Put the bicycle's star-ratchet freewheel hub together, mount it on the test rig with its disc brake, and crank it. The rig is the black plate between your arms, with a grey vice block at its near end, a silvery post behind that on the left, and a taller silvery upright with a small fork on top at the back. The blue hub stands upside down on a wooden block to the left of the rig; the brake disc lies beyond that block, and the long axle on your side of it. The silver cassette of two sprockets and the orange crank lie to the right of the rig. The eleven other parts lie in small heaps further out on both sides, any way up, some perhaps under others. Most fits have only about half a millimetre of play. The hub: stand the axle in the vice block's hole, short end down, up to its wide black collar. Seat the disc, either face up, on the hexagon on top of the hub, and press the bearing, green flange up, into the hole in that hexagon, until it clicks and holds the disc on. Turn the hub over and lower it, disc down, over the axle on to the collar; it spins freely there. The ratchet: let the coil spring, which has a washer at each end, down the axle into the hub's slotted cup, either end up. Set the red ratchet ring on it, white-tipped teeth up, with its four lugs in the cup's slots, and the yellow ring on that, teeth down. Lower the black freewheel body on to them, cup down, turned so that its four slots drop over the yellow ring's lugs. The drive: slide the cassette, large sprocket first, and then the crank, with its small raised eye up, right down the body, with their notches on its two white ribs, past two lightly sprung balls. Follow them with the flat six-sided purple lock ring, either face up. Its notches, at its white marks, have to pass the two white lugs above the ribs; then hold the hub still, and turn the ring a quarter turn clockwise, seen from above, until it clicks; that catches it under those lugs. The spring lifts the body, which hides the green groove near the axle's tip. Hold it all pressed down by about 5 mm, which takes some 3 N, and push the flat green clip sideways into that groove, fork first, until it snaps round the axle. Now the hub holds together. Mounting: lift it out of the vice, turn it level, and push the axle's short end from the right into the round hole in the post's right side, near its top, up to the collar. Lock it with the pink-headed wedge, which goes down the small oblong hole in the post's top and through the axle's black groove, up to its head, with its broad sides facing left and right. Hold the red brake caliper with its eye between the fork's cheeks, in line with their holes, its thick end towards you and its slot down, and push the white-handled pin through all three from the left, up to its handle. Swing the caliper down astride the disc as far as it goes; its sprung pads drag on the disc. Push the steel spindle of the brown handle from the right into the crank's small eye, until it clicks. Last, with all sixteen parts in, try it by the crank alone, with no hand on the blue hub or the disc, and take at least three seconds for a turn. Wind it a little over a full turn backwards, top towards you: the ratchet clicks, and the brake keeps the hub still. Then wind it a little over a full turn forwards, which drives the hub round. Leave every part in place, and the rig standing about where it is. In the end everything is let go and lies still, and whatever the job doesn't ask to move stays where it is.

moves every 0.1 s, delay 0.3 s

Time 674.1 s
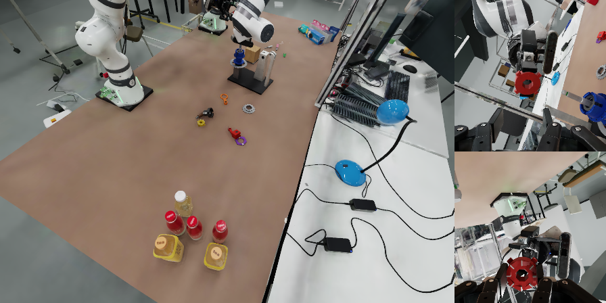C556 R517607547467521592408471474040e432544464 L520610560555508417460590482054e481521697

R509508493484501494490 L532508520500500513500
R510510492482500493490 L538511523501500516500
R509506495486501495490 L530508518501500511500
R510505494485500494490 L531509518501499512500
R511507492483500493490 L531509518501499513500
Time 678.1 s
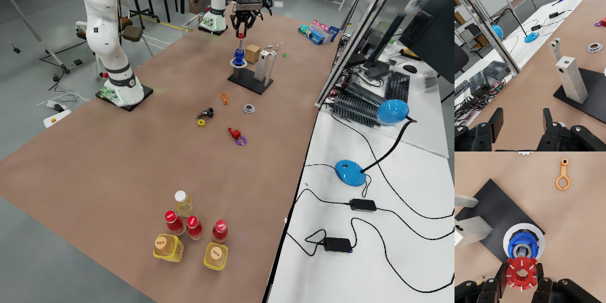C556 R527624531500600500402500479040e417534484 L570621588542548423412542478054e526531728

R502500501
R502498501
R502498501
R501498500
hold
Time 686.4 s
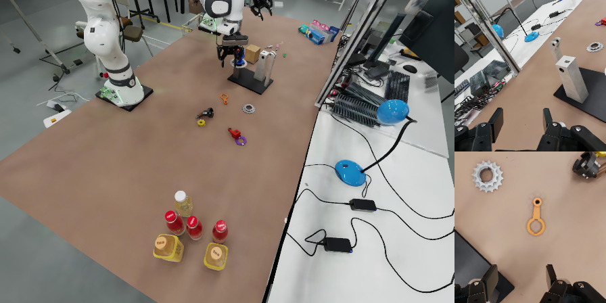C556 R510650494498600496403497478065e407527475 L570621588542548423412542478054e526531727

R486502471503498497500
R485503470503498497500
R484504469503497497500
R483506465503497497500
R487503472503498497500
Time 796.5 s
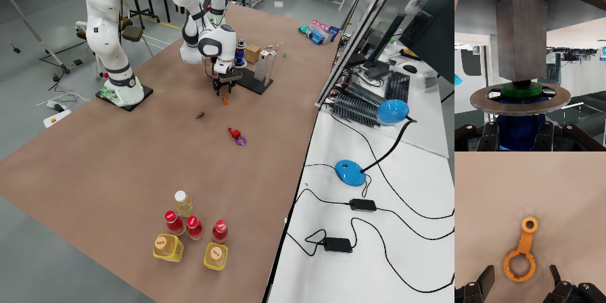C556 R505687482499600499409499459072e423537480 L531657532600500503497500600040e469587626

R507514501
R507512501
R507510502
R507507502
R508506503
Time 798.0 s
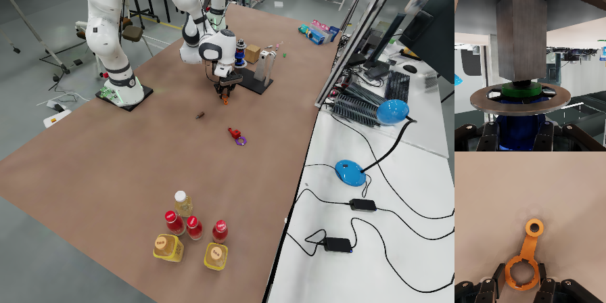C556 R507691483501600500409501459045e426540480 L531657532600500503497500600040e469587626

R497502499
R498502499
R498502499
R497502499
R497502499
R497502499
R498502499
R498502499
R497502499
R498502499
R498502499
R498502499
R498502499
R497502499
R498502499
R498482501500502501490
R499463503500504501490
R504442514500509501490
R510424525499515500490
R508434524499513499490
R509433529498514499490
R508435530497516499490
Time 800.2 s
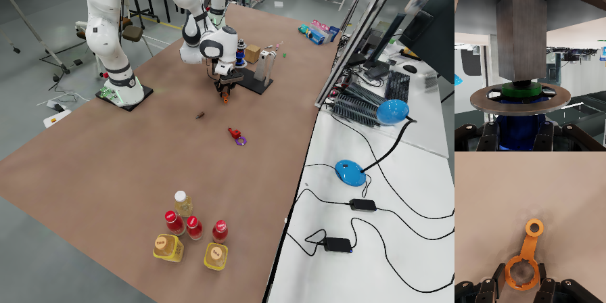C556 R508686484499600501407499463045e424538479 L531657532600500503497500600040e469587626

R511431533497519499490
R514427536497520499490
R514428534497519499490
R514432530496519499490
R513437526496518499490
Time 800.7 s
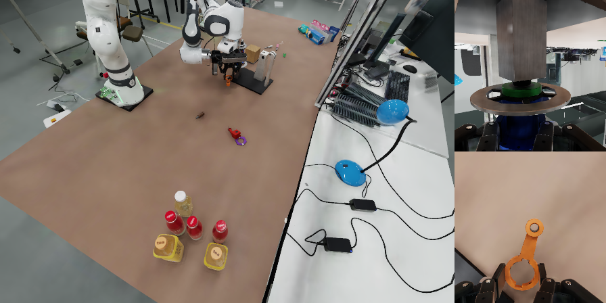C556 R513664497499600503402499481045e415532480 L531657532600500503497500600040e469587626

R513440525496518499490
R512444523496517498490
R512447521496516498490
R511449521495515498490
R511449520495515499490
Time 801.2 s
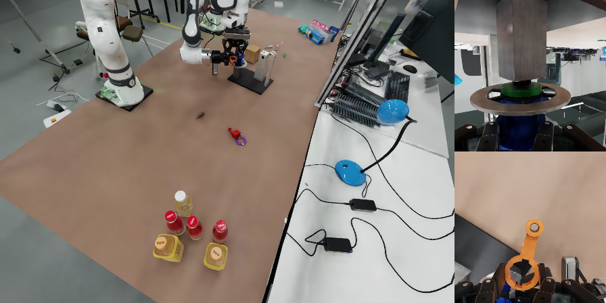C556 R518644510498600503400498501045e411530481 L531657532600500503497500600040e469587626

R512448523496515499490
R515448525496516498490
R518457531496517498490
R520467534495517498490
R518478529495515499490
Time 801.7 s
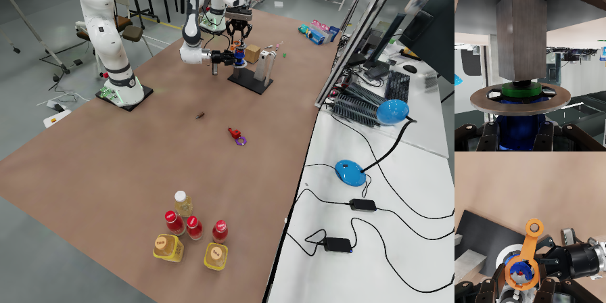C556 R521627519499600503401498516045e410530483 L531657532600500503497500600040e469587626

R516496521495513499490
R513508512496512498490
R510513506496510498490
R508511504497509498490
R509505504498508497490
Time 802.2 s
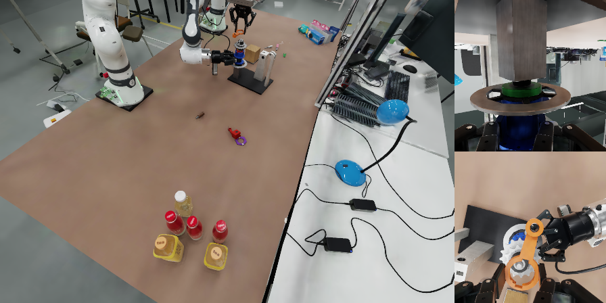C556 R525620530499600502405498531045e414533487 L531657532600500503497500600040e469587626

R508501504498506496490
R508499504498505496490
R507499504499505496490
R506500504499504496490
R506501504499504496490
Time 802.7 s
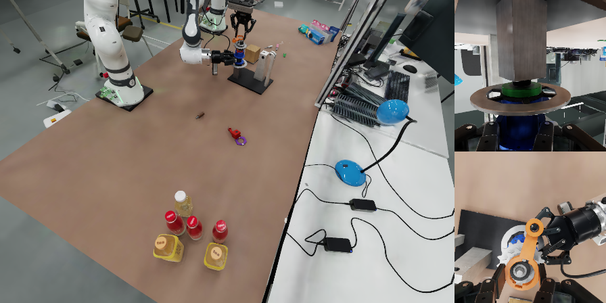C556 R526627531496600501407497536045e418536489 L531657532600500503497500600040e469587626

R505500503499504496490
R504497503499504496490
R503494503499504496490
R503492503499504496490
R502492503499504496490
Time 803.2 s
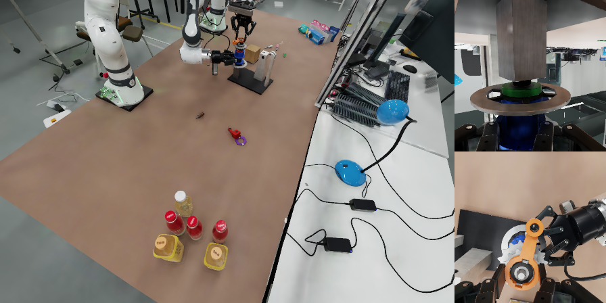C556 R527630531497600500407497537045e419537490 L531657532600500503497500600040e469587626

R501492502499503496490
R500493499499502497490
R499494496
R498497494
R497500495
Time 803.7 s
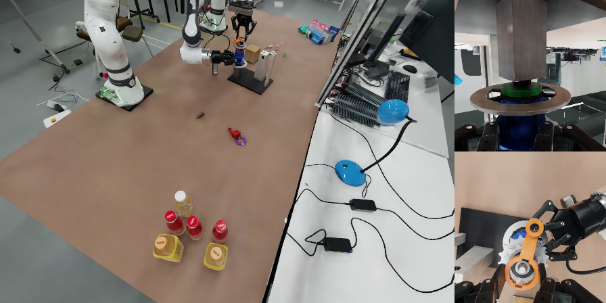C556 R528629533499600501408499539045e418537490 L531657532600500503497500600040e469587626

R497501497
R498502499
hold
hold
hold
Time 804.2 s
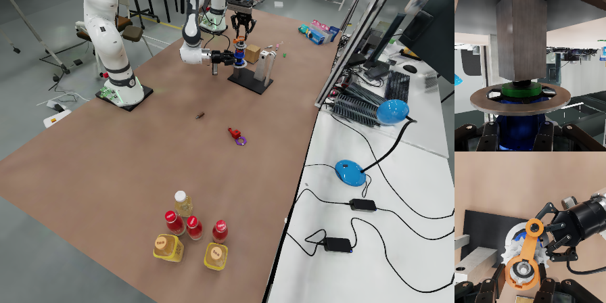C556 R528628532501600500408501540045e417535490 L531657532600500503497500600040e469587626

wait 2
R501501500
R501503500
R501504500
R500506501501500500490
R500505501
R500504501
R500503501
R500502501
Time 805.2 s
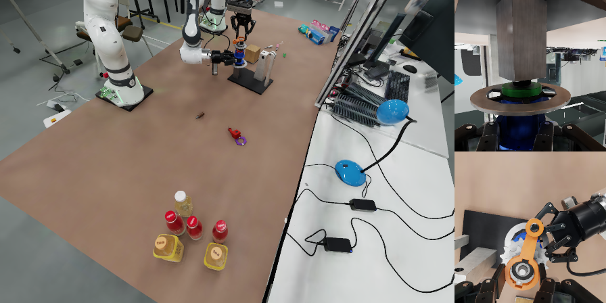C556 R528629532501600500408501540045e417535490 L531657532600500503497500600040e469587626

R500503501
R500504501
R500504501
R500505501
R500504502501501500490
R500504503501502500490
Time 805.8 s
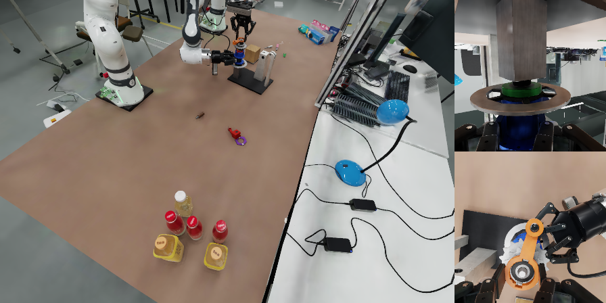C556 R528630532501600500408501540045e417535490 L531657532600500503497500600040e469587626

R501503502501500500490
R501503500501498501490
R499504500501500501490
R498504501501502501490
R499504501501501501490
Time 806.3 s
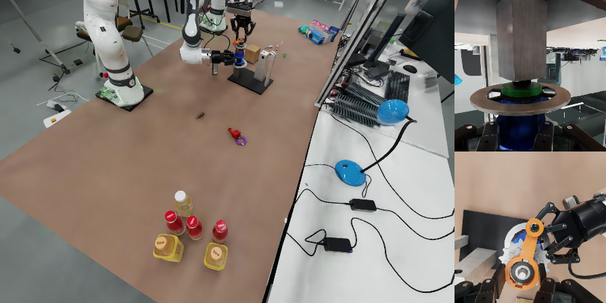C556 R528631532501600500409501541045e417535490 L531657532600500503497500600040e469587626

R500504501501499501490
R501504502
R502504502501497501490
R502508502
R501511502501498501490
R501512502
R500514502
R500516501501499501490
R500516501
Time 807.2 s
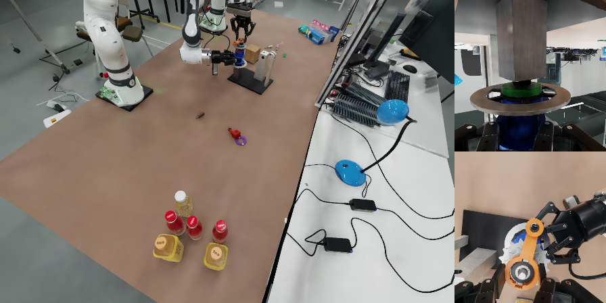C556 R528631532502600500409501541045e417535490 L531657532600500503497500600040e469587626

R500514501
R500511501
R500508501
R500506501
R500506501
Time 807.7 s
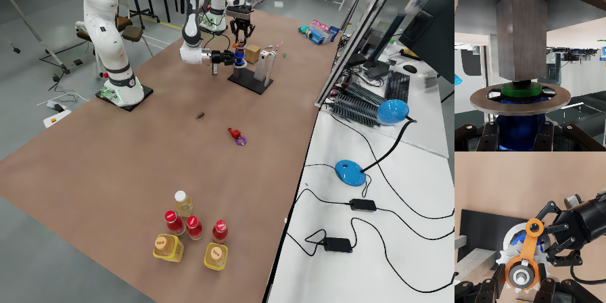C556 R528634532502600500409502540045e417535490 L531657532600500503497500600040e469587626

R500506501
R500506501
R500506501
R501504501
R501502501
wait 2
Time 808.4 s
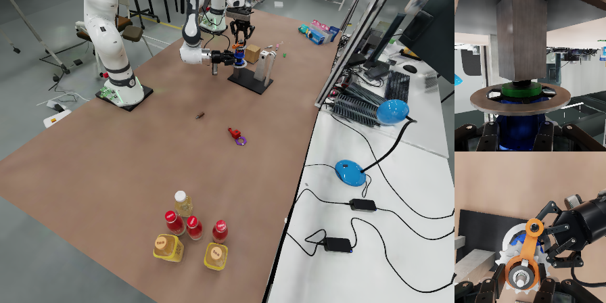C556 R528636532502600500408501540045e417536490 L531657532600500503497500600040e469587626

hold
hold
hold
R500497501
R500495501
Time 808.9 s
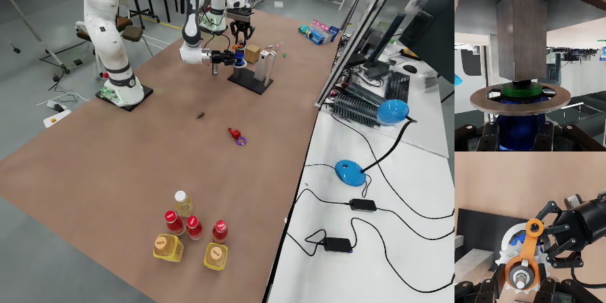C556 R528636532501600501408501540045e418536490 L531657532600500503497500600040e469587626

R500495501499500500514
R500495501499500500514
R500496501499500500514
R500496500499501500508
R500496500
R500496500
R500496499
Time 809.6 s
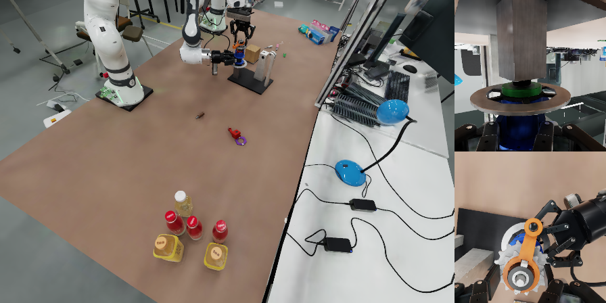C556 R528636532501600501408500540059e418536490 L531657532600500503497500600040e469587626

R500497499
hold
hold
hold
R500481498500500499519
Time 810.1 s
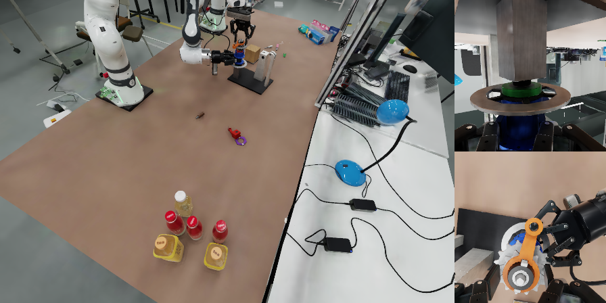C556 R528635532500600501408500540060e418536490 L531657532600500503497500600040e469587626

R500464497500499499519
R500461482499496499515
R499464467499494499505
R498474457499492500500
R497490450500490500500
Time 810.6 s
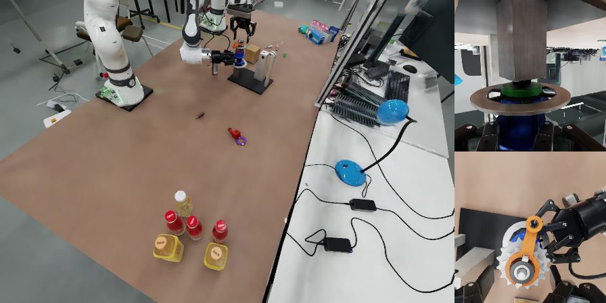C556 R528631533501600501408500540076e418536490 L531657532600500503497500600040e469587626

R495503449500490500500
R493512448500489500500
R492512463500491500500
R493513465500491498500
R494514464501490498500
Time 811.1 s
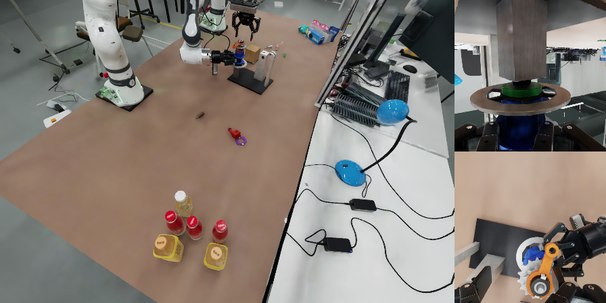C556 R530624518500600500406500534079e416533485 L531657532600500503497500600040e469587626

R494517458501489497500
R494513465501491497500
R493514463501491497500
R493514463501490497500
R493517459501489498500
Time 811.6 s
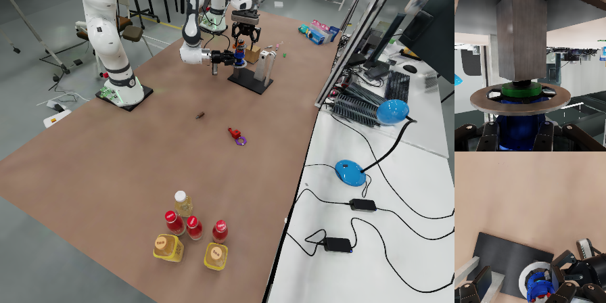C556 R530630504498600499404499526079e416532482 L531657532600500503497500600040e469587626

R493513467501491498500
R494514466501491498500
R495515465501491497500
R495518460501490497500
R495515468502492497500
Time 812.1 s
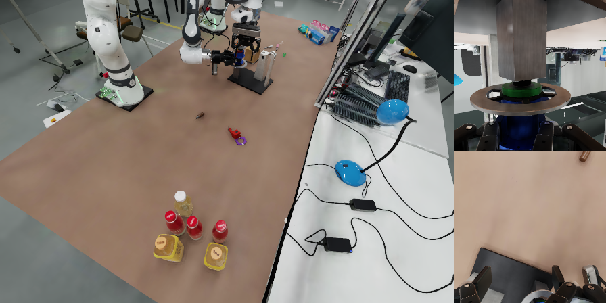C556 R529636491498600499402498519079e416532479 L531657532600500503497500600040e469587626

R495516466502491497500
R496517466502491497500
R497520462502490498500
R497516471502492498500
R498518469502492498500
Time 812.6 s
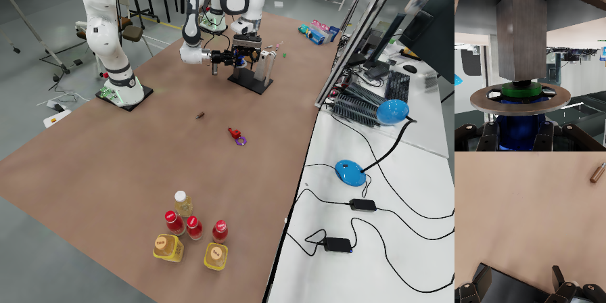C556 R529641478498600498401498511079e417532476 L531657532600500503497500600040e469587626

R499519468502491497500
R500522463503490497500
R499518471503492497500
R499519469503492498500
R500520468502491498500
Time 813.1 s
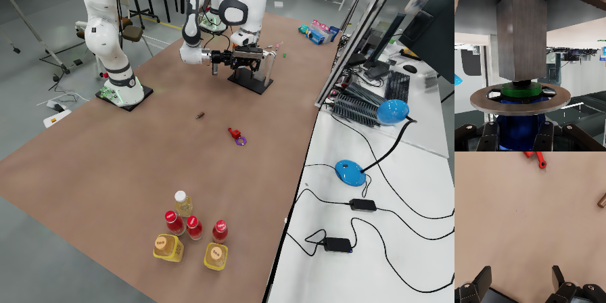C556 R528647464498600498400498503079e418533473 L531657532600500503497500600040e469587626

R500522463502490498500
R501518471502492497500
R501518469502492497500
R502519467502492497500
R502520462502491497500
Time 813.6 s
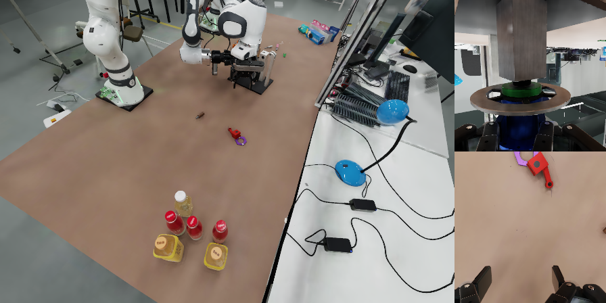C556 R528653451497600498400497494079e422535469 L531657532600500503497500600040e469587626

R502516470502492497500
R504517468501492497500
R505518466501491497500
R506520462501491497500
R506516470502492497500
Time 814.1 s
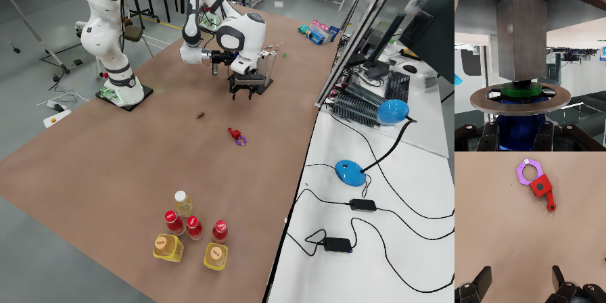C556 R527660438497600499401497487079e425537466 L531657532600500503497500600040e469587626

R507518467502492497500
R508518466501491497500
R508520461501491497500
R508517470501492497500
R508518468501492497500
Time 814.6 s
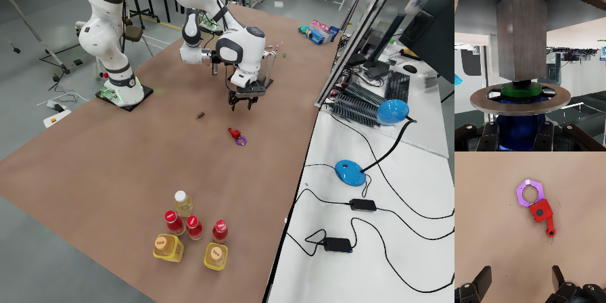C556 R526665426497600499402497479079e429541462 L531657532600500503497500600040e469587626

R508519466502491497500
R508518466502491497500
R508519465501492497500
R508519468501492497500
R509517473501493497500
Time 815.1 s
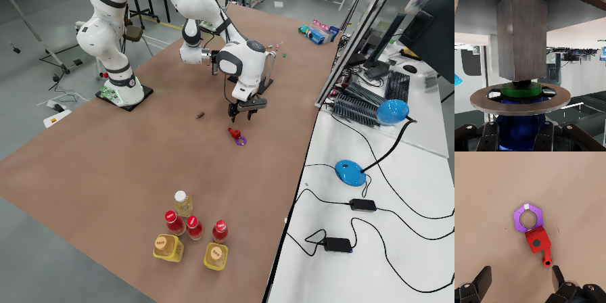C556 R526672413497600499404497471079e433546457 L531657532600500503497500600040e469587626

R509514480501494497500
R509514485501495496500
R509513490501495496500
R508513493501496496500
R507512494501496497500
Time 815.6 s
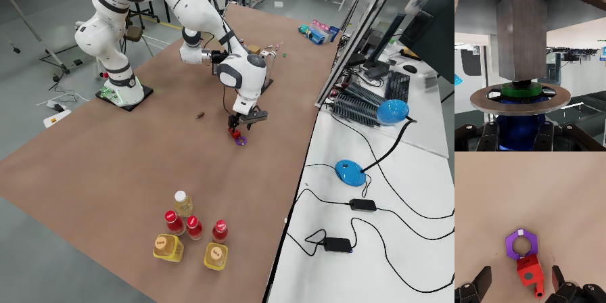C556 R526677402496600499406496466079e436551451 L531657532600500503497500600040e469587626

R506511494501496497500
R506510494501496496500
R506510494501497496500
R506508495501497496500
R506505496501497497500
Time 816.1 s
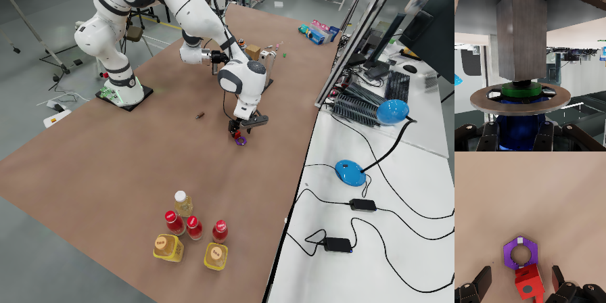C556 R527682400496600499407496463079e438554450 L531657532600500503497500600040e469587626

R506503497501497496500
R506501498501498496500
R505501498501498496500
R505501498501498497500
R503501498501498497500
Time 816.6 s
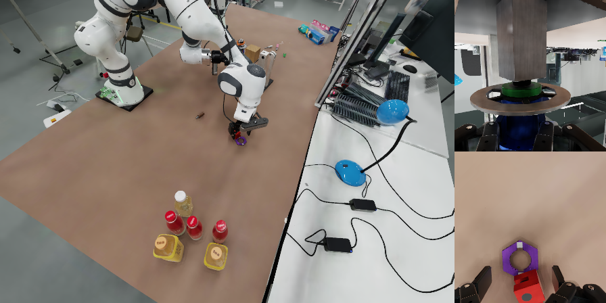C556 R527684399496600499407496462079e439555449 L531657532600500503497500600040e469587626

R501501499
hold
hold
R498500502
R498500502
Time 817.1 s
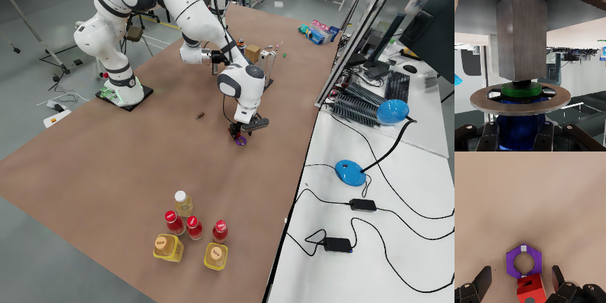C556 R529684398500600500408500461079e439556448 L531657532600500503497500600040e469587626

R498500501
R497500501
R498500501
R498499501
R499498501
R499498501
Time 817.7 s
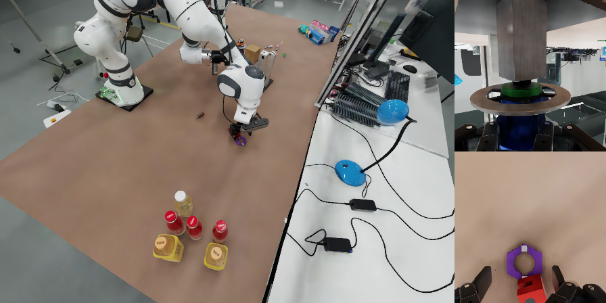C556 R529684398500600500408500460079e439556448 L531657532600500503497500600040e469587626

R499498501
R499504500
R499510500500501501500
R499513499
R501515499
R502516498
R503516498
R504515498
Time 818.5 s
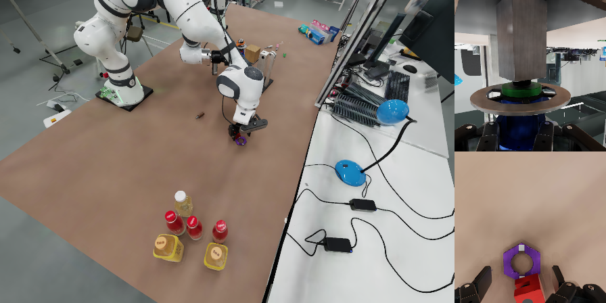C556 R528686399499600500408500461079e439556448 L531657532600500503497500600040e469587626

R504514498
R505513498
R505511497
R505508497
R505506497
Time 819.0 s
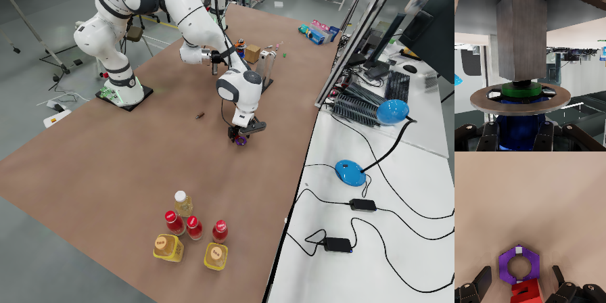C556 R527690399499600500408499461079e440558448 L531657532600500503497500600040e469587626

R506505497
R506504497500501500460
R506504497500501500460
R506504497500501500460
R505504497500501500460
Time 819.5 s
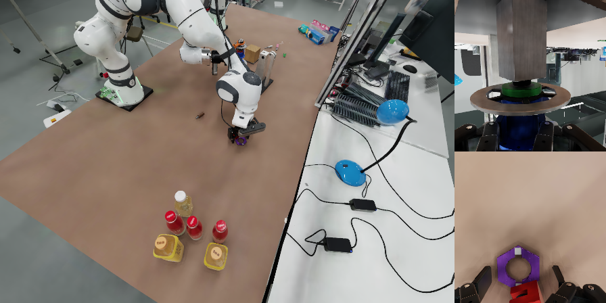C556 R527691399499600500408499461077e441558447 L531657532600500503497500600040e469587626

R503503498500501500460
R501503499500501500460
R499503500500501501460
R498503501
R498503501
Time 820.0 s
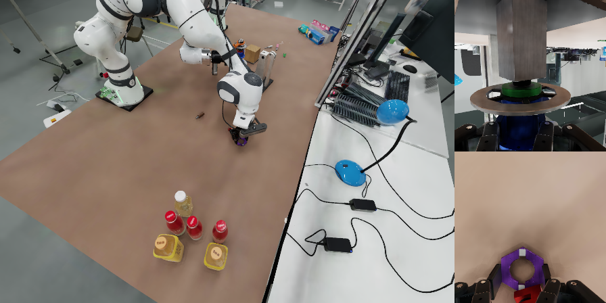C556 R529691398500600500408500461054e441559447 L531657532600500503497500600040e469587626

R498503501
R498503501
R498503501
R498503501
R498503501
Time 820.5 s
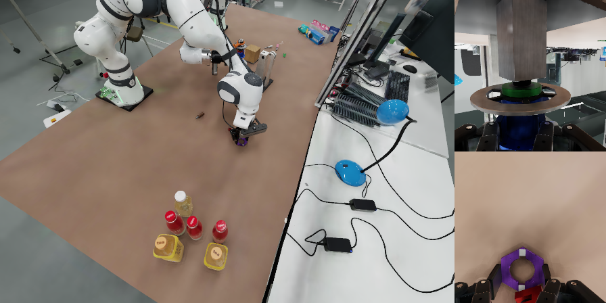C556 R529691398500600500408500462054e441560447 L531657532600500503497500600040e469587626

R498503501
R498503501
R498503501
R498503501
R498503501
R498503501
R498503501
R498503501
R498503501
R498503501
R499501499
R500500496
R502498493
R503496491
R503495489
R503493489
R503475495500496500490
R502458501500492500490
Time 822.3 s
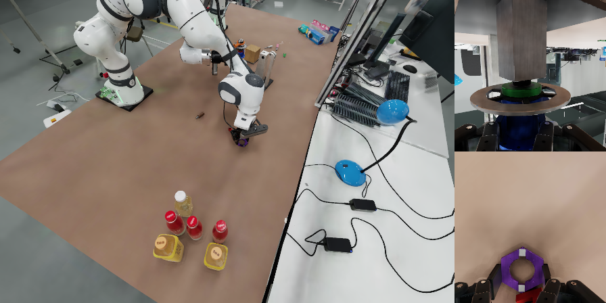C556 R530691396500600500407499462054e442561446 L531657532600500503497500600040e469587626

R500448521500484500490
R497442539500477501490
R492446549499474501490
R486453553498475502490
R481461549498477502490
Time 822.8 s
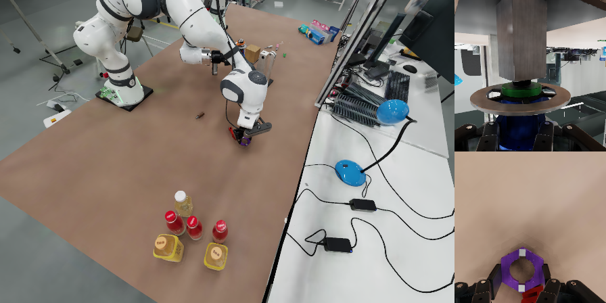C556 R533685396501600501410501457054e441559446 L531657532600500503497500600040e469587626

R478464546498477502490
R477465544498477502490
R477466541498478502490
R478465542498478502490
R478464543498477502490
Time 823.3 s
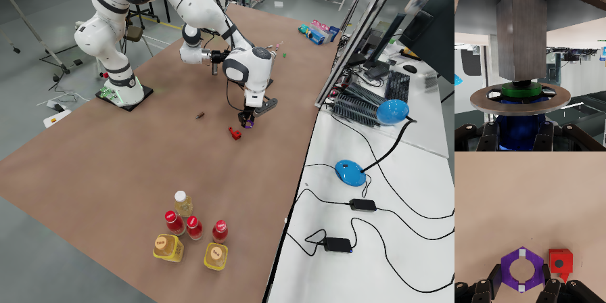C556 R536674414501600501424502435054e436550452 L531657532600500503497500600040e469587626

R479465541498478501490
R479465541497477501490
R479465541497477501490
R479467539497478501490
R479467539497478501490
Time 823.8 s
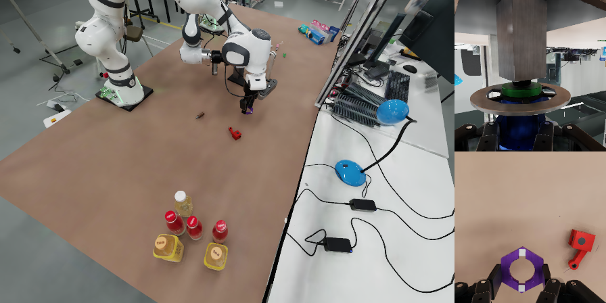C556 R535666431501600502441502419054e431544457 L531657532600500503497500600040e469587626

R479467539497477501490
R479467537497478501490
R480467538497478501490
R480467538497477501490
R481468536497478500490
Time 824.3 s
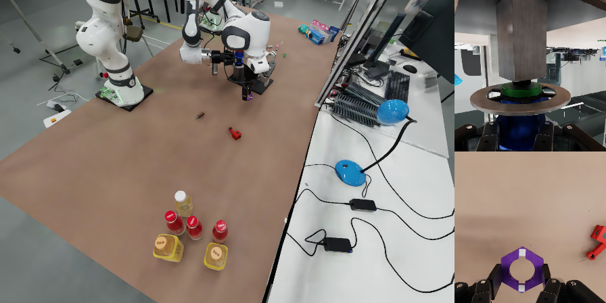C556 R534658447501600502462502407054e426539462 L531657532600500503497500600040e469587626

R481468536496478500490
R481468536496477500490
R481469534496478500490
R482469535496478500490
R482469534496477500490
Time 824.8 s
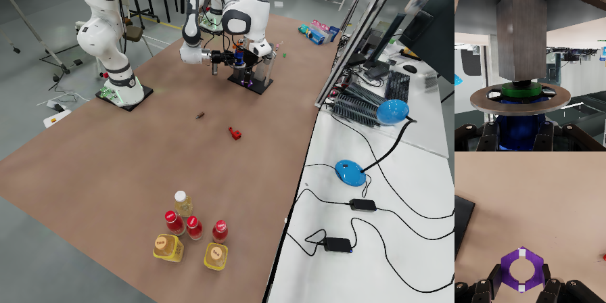C556 R533649464501600502485502401054e422535465 L531657532600500503497500600040e469587626

R483470533496478500490
R485469533496478500490
R487468534496478500490
R489468532496478500490
R490468533496478500490
